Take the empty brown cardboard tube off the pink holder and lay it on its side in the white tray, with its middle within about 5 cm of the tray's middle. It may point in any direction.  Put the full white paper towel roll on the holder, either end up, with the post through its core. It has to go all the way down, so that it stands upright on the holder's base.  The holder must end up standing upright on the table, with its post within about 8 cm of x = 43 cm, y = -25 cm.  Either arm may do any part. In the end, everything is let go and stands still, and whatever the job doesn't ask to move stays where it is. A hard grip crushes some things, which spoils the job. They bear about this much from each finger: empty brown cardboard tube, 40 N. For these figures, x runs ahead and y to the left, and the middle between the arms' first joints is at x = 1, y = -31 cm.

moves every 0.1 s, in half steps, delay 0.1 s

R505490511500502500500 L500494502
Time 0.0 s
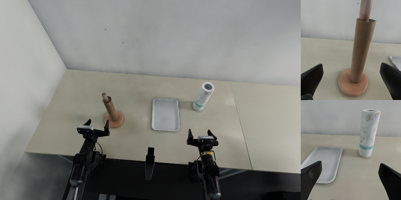C557 R570711335499526596600505499100 L429706348511523597599493491100

R507478521502504500500 L502488501
R519456557504508499500 L506472507503504503500
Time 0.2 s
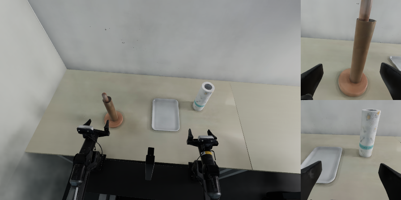C557 R571711336500528596600506499100 L429706348511522597599493491100

R530432587509514496500 L509454510503506503500
R541430622513516495500 L513432517505508505500
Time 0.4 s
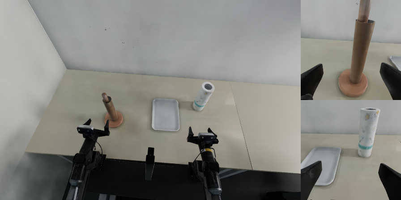C557 R573708342503529596600506495100 L429704348511523597599494490100

R546440641515516494500 L514414523508510506500
R550474650515514494500 L518412529508510508500
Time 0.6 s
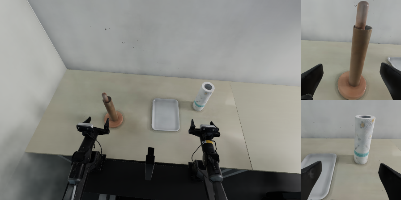C557 R576704353508528596599505490100 L430698350514522597599495487100

R553500652515512492500 L518414531508510508500
R551528636515510494500 L518426531508508506500
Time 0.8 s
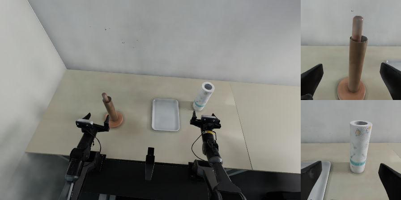C557 R581704365513526596599503486100 L432691352516521597599497485100

R547544620513508495500 L518436529507508504500
R537548588511506495500 L514450523505506505500
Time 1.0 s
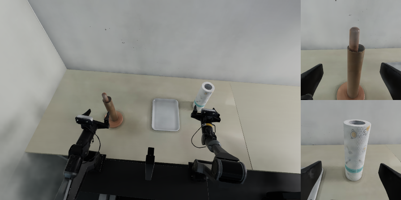C557 R585710375516525595599502483100 L433686354517520596598499483100

R529540567512504497500 L513460519505506505500
R519524541510502498500 L510472514505504503500
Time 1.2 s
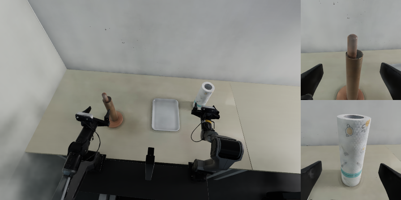C557 R588715381518523596598502481100 L434683355519519596598500481100

R510510524506500499500 L507480511
R503500514 L504484507
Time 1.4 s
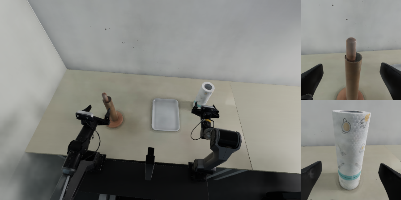C557 R589716383519522596598501481100 L435682356519519596598500481100

R500498508 L503486505
R500498506 L503488505
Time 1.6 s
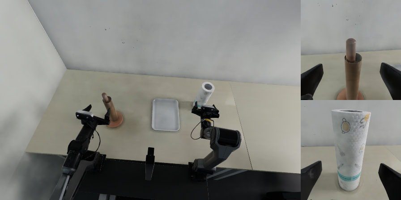C557 R589716383518522596598501481100 L435682356519519596598500480100

R500498506 L503490505
R500498506 L503488503
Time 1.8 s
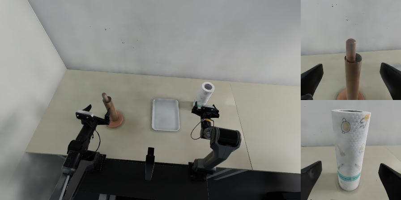C557 R589717383518522596598501481100 L435682356519519596598501480100

R501498506 L501490504
R501498504 L500494502
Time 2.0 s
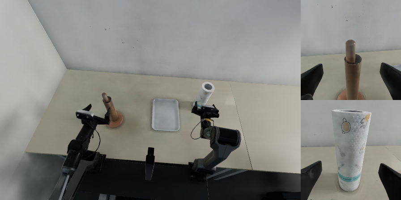C557 R589716384518521596598502481100 L435681356519518596598501480100

hold
hold
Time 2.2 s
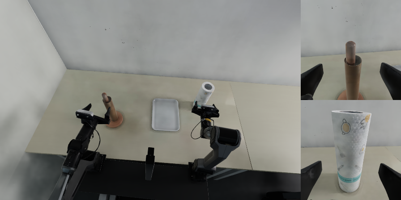C557 R589716384518521596598502481100 L435681356519518597598501480100

hold
R502506518 L504500516500500500460
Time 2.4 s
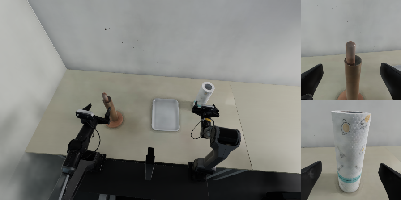C557 R589716384518521596598502481100 L435681356519518597598501480100

R505512538 L506502532500500500460
R511520567 L510502557500500500476
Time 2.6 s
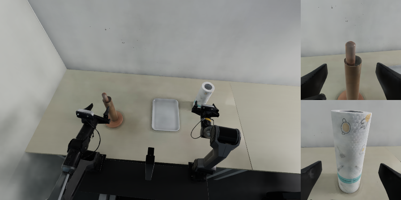C557 R589717387518521596598502481100 L435681359520518596598502480065

R514528589 L513500575502498500495
R514528587 L512498573
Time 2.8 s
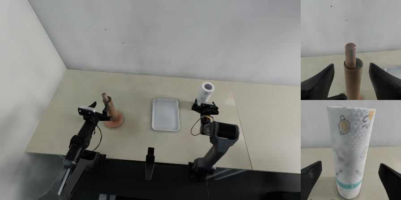C557 R591719394518521596598502481100 L436682365519519596598502480061

R511526578 L510496564
R507520552 L505496544
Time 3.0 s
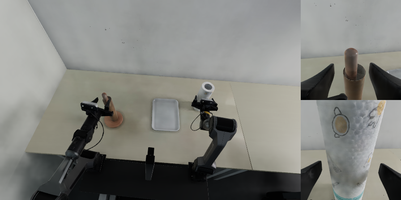C557 R592721401518520596598501481100 L437682371519519596598502481061

R502518532 L503496528
R500514515 L501496514
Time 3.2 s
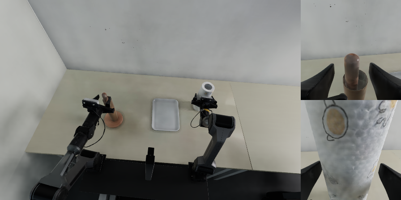C557 R593723405518520596598501481100 L438682373519518597598502481061

R497510505 L499498504
R498506500498500500460 L496500501500500500460
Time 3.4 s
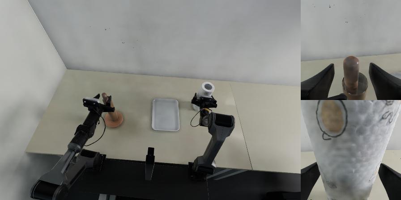C557 R593723405518520596598501481100 L438681374519518597598502480061

R498504499498500500460 L496500501500500500460
R498504500498500500460 L496500501500500498460
